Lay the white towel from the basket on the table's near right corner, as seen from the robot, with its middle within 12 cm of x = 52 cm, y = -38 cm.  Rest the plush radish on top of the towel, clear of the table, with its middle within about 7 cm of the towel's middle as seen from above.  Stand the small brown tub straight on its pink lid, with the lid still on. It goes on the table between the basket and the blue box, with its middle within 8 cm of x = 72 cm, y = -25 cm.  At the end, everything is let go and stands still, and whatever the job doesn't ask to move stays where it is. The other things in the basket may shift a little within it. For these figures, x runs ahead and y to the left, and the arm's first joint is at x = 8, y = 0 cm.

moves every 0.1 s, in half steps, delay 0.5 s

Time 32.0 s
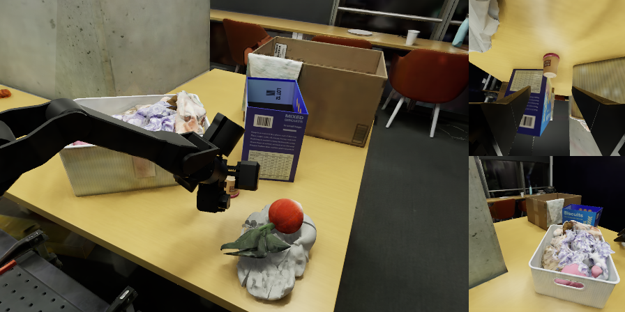C533 R502613397525564573404510525067

done
